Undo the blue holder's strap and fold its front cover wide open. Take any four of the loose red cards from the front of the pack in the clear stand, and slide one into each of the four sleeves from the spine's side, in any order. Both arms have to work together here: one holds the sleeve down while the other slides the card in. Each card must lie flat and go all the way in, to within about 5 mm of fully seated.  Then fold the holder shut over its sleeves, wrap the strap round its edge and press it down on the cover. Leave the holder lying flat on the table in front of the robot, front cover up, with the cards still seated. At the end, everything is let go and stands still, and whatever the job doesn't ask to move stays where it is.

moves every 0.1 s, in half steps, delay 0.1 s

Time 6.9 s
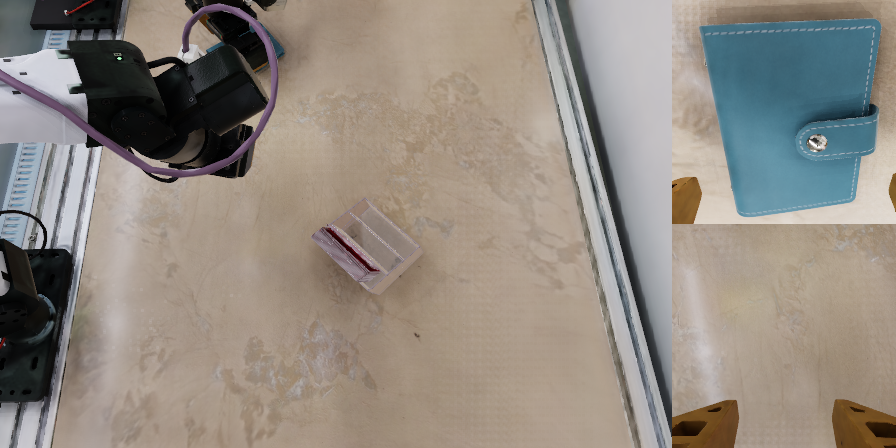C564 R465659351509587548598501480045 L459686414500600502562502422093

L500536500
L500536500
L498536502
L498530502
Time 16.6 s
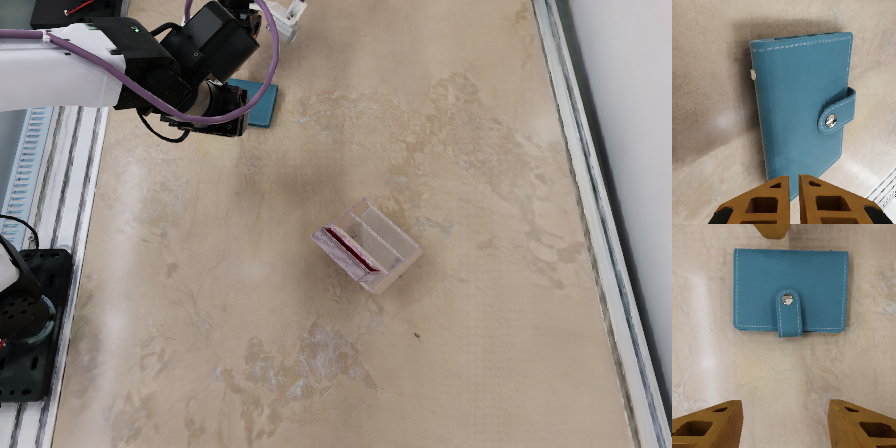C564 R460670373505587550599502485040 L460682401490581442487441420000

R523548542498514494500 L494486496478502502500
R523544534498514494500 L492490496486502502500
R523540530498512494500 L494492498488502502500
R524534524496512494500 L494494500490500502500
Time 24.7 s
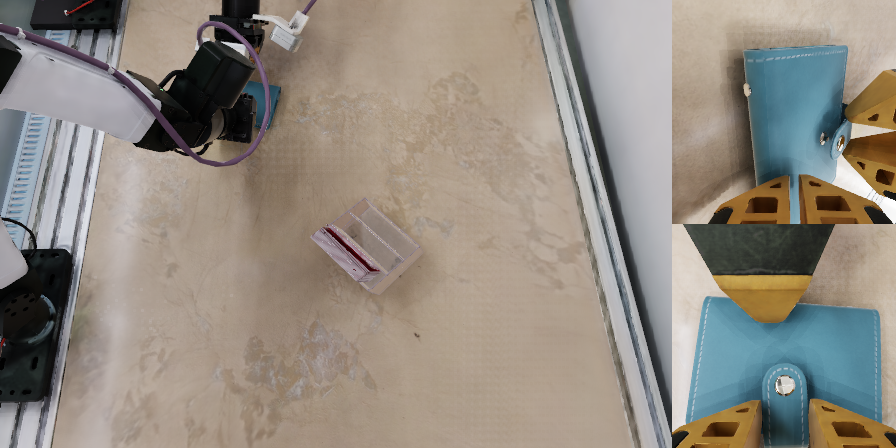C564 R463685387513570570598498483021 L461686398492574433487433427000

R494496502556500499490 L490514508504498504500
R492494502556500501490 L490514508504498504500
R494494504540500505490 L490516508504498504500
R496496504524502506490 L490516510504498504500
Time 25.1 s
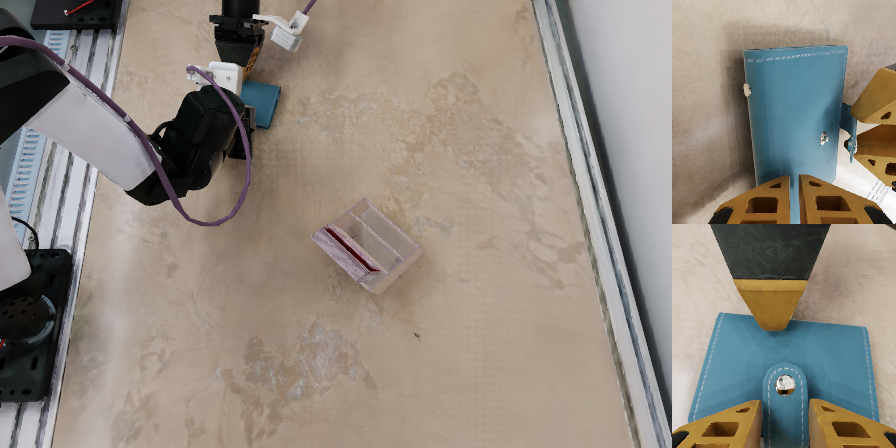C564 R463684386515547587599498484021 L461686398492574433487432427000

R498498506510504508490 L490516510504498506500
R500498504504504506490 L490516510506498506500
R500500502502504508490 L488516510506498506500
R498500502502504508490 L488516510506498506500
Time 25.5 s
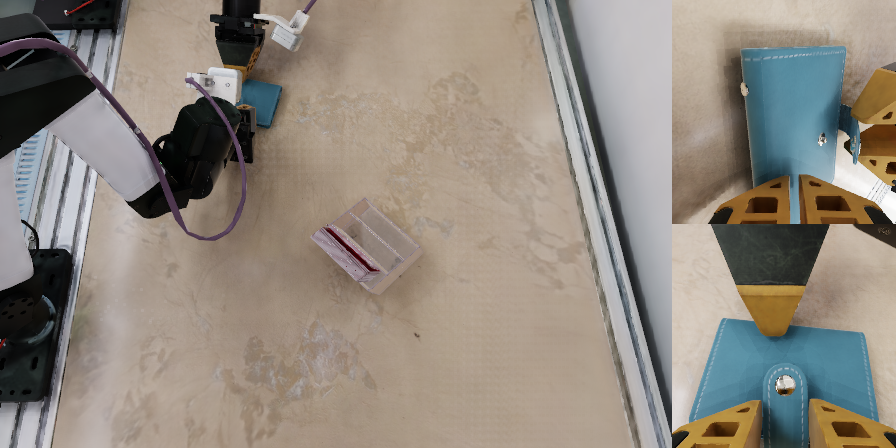C564 R463684387516542590599498484021 L461686398492573432487432428000

R498500502502504508490 L488516510506498506500
R498500502502504508490 L488516510506498506500
R498500502502504508490 L488516510506498506500
R498500502502504508490 L488516510506498506500
R498500502502504508490 L488516510506498506500
R498500502502502508490 L488516510506498506500
R498500502502502508514 L488516510506498506500
R498500502502504508500 L488514510506498506500
R500500502500504508500 L488516510506498506500
R500494502502502502490 L488516510506498506500
R500490504502502500490 L488516510506498506500
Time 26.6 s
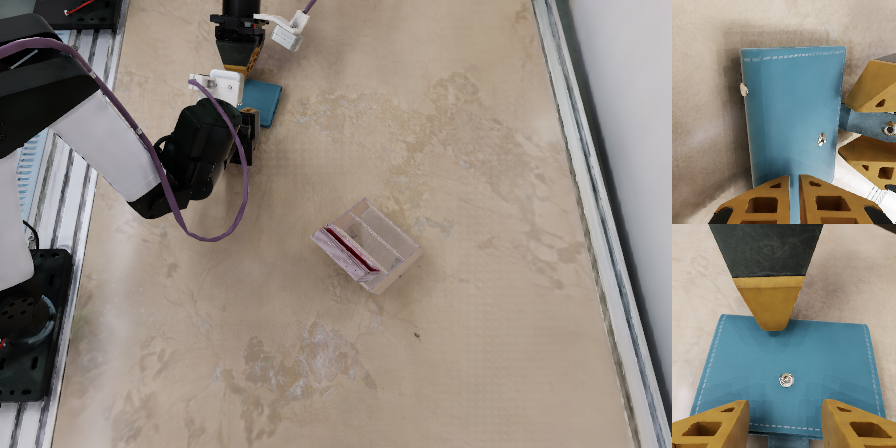C564 R463685387515543589598502482032 L461686398492573432487432428000

R500490502502500500494 L488516510506498506500
R500490502 L488516510506498506500
R502490502 L488516510506498506500
R502490502 L488516510506498506500
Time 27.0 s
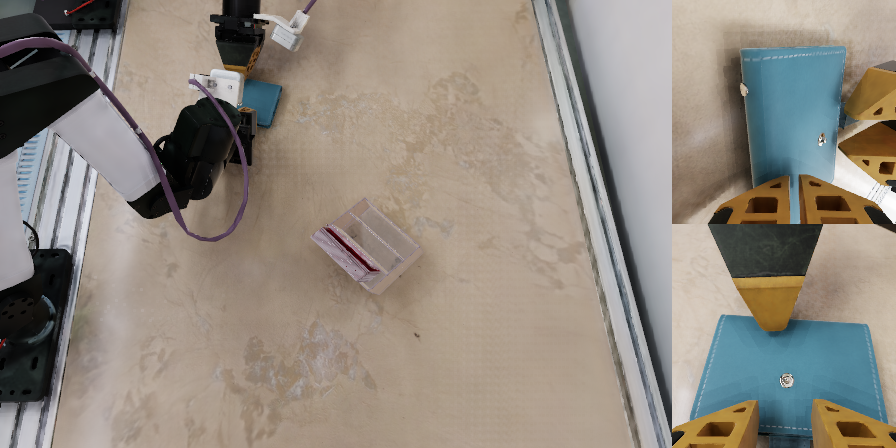C564 R463685387515543589598502482024 L461686398492573432487432428000

R502476502502500498512 L488516510506498506500
R502462502502498498512 L488516510506498506500
R504444500504500502507 L488514510506498506500
R508426500504502502500 L488516510506498506500
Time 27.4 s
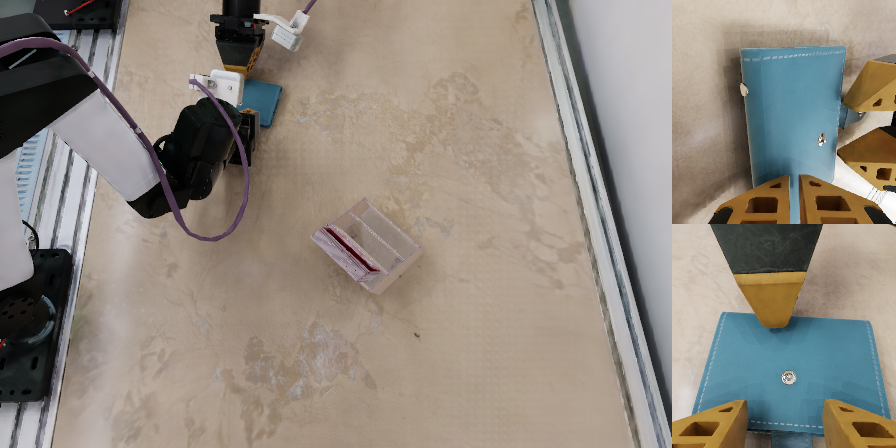C564 R462685386515544589598503482035 L461686398492573432487432428000

R514430498504512514500 L488516510506498506500
R516446496502522526500 L488516510506498506500
R512468492499530538500 L488516510506498506500
R512480488499534544500 L488516510506498506500
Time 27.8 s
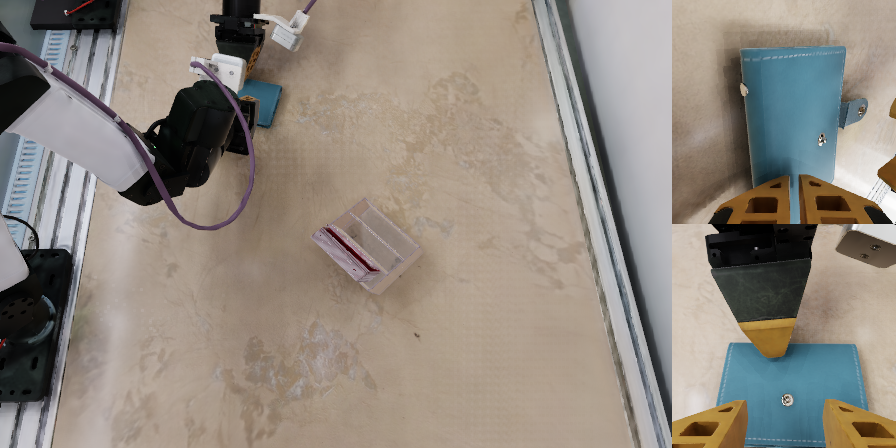C564 R463678387516544588597510478035 L461686398492573432487432428000

R514478488499534546500 L488516510506498506500
R514472492501534544500 L488514510506498506500
R514466494503534544500 L488516510506498506500
R512466494503536544500 L488516510506498506500
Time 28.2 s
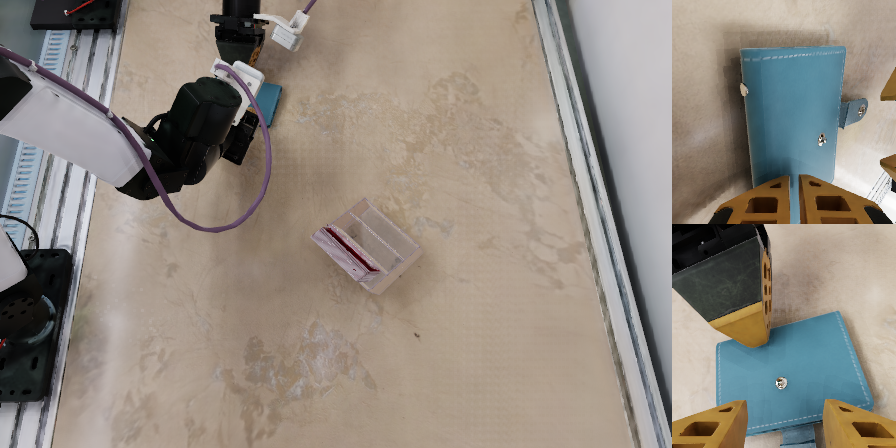C564 R465680385519551584587531462035 L461686398492573432487432428000

R512468492503536544500 L488516510506498506500
R512470492501536544500 L488516510506498506500
R512468492503536544495 L488516510506498506500
R512468492503536544495 L488514510506498506500
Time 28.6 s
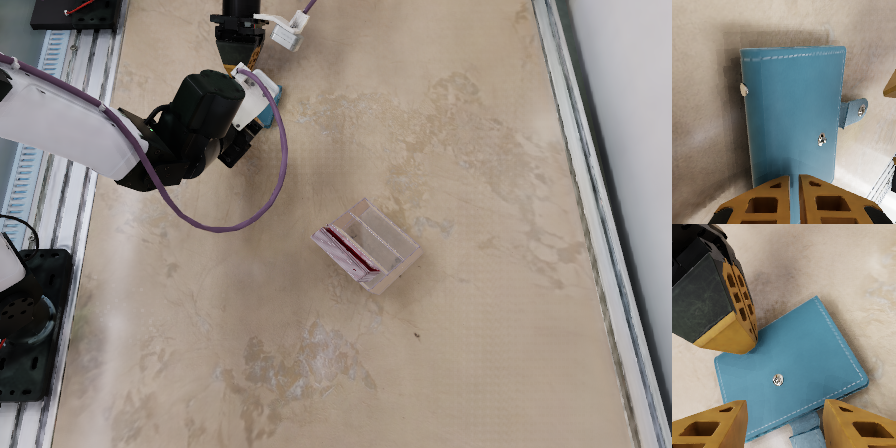C564 R466679383520557580570549448035 L461686398492573432487432428000

R512468490503536544500 L488516510506498506500
R512468490501536544500 L488516510506498506500
R512468488501536544500 L488516510506498506500
R512468488501536544500 L488514510506498506500
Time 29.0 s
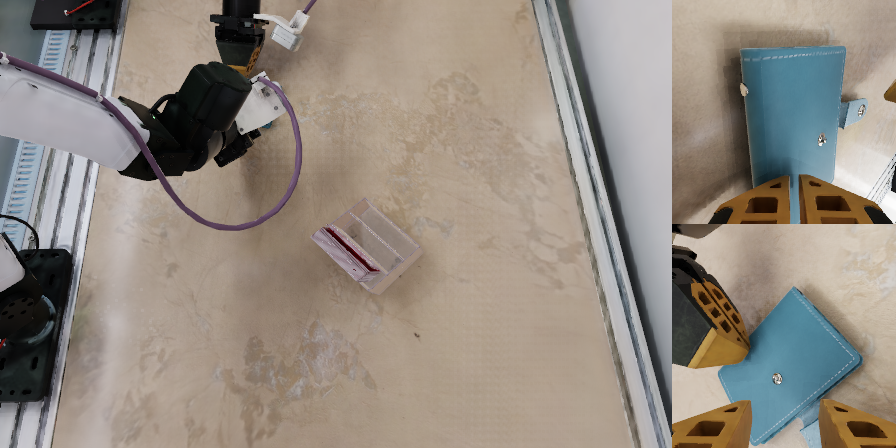C564 R467679383518562576547562438031 L461686398492573432487432428000

R508472488501534544500 L488516510506498506500
R506474488501534546500 L488516510506498506500
R506474486501534548500 L488516510506498506500
R506476486501534548500 L488514510506498506500
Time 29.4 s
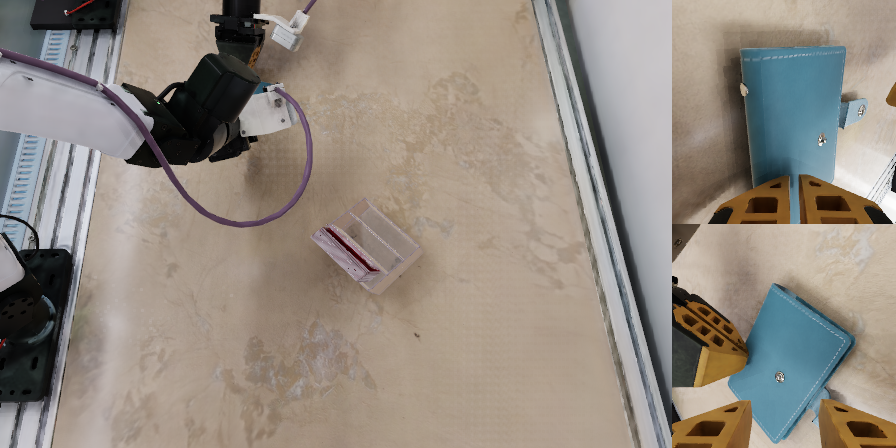C564 R467679382515567572522569431031 L461686398492573432487432428000

R506480488501536548495 L488516510506498506500
R502486490501534550495 L488516510506498506500
R502500494501526536500 L488516510506498506500
R502514498502518524500 L488516510506498506500
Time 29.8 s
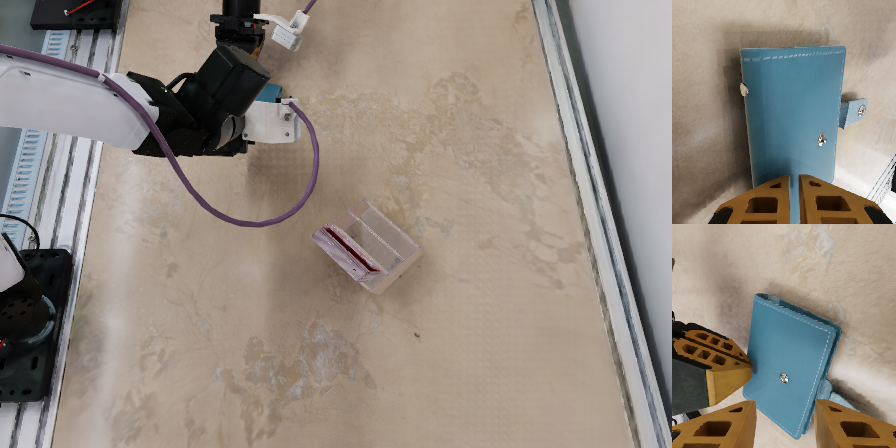C564 R468678381513571570496570429027 L461686398492573432487432428000

R500516500502510514500 L488516510506498506500
R502512502502506508500 L488516510506498506500
R506506506 L488516510506498506500
R508506506 L488516510506498506500
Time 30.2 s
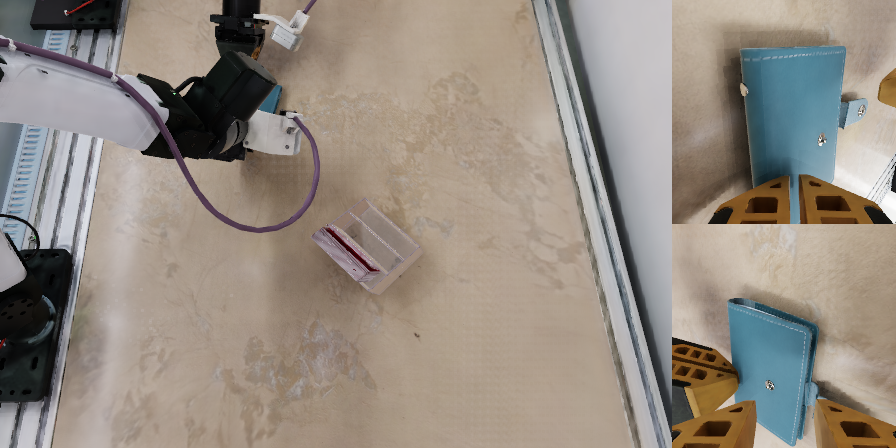C564 R468682381511573568486568428027 L461686398492573432487432428000

R510506506 L488516510506498506500
R508504508504502496500 L488516510506498506500
R506498506504502496500 L488516510506498506500
R506494504504502496500 L488516510506498506500
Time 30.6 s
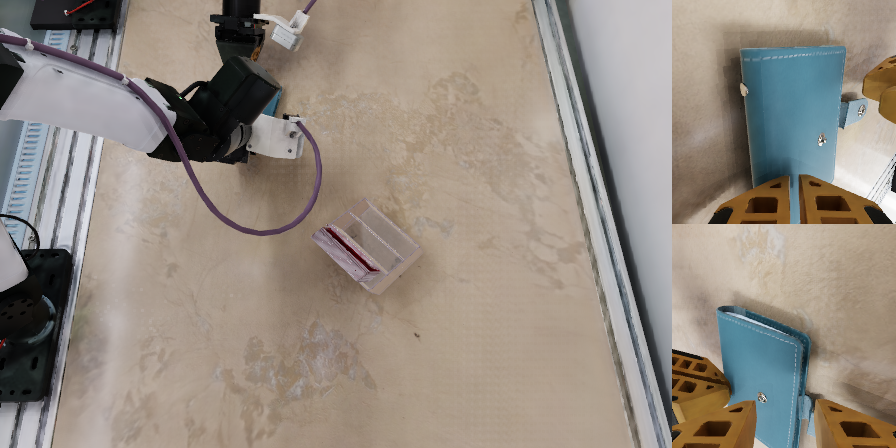C564 R469685381511573568484568429027 L461686398492573432487432428000

R502490504504498496500 L488516510506498506500
R498488502 L488516510506498506500
R498488502 L488516510506498506500
R500490502 L488516510506498506500
R500490502 L488514510506498506500
R500488502 L488514510506498506500
R500488502 L488516510506498506500
R500488502 L488516510506498506500
R498490502 L488516510506498506500
R500488502 L488514510506498506500
R500490502 L488516510506498506500
R500490502 L488516510506498506500
R500488502 L488516510506498506500
R500490502 L488516510506498506500
R498490502 L488516510506498506500
R500488502 L488516510506498506500
R500488502 L488516510506498506500
R500490502 L488514510506498506500
R500490502 L488514510506498506500
R500488502 L488516510506498506500
R500488502 L488516510506498506500
R500490502 L488514510506498506500
R498490502 L488514510506498506500
R500490502 L488516510506498506500
R500490502 L488516510506498506500
R500490502 L488516510506498506500
R500490502 L488516510506498506500
R500500500502502498500 L488516510506498506500
R500506500502506498500 L488514510506498506500
R500512500502508498500 L488516510506498506500
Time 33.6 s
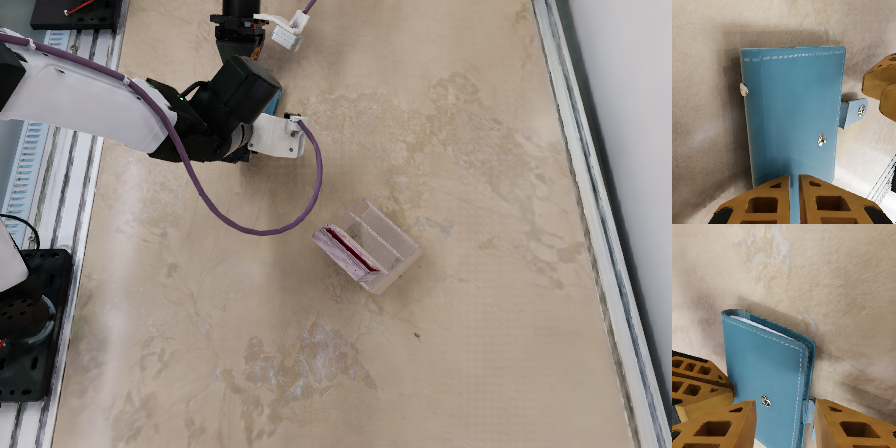C564 R470684382512572568485569430027 L461686398492573432487432428000

R496516498500508500500 L488516510506498506500
R498520498500510500500 L488516510506498506500
R500524498498510500500 L488514510506498506500
R498528496498512500500 L488516510506498506500
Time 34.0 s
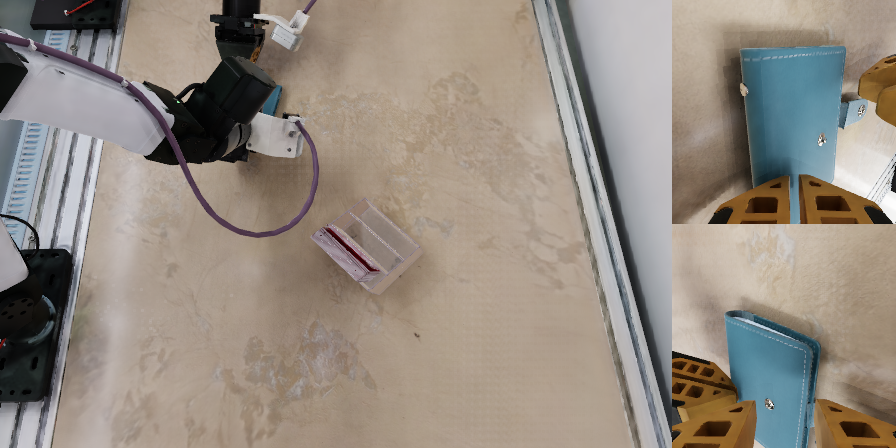C564 R469685383514571569484571431027 L461686398492573432487432428000

R498524494498510500500 L488516510506498506500
R500516494498508500500 L488516510506498506500
R498512494498504502500 L488516510506498506500
R496508494 L488516510506498506500
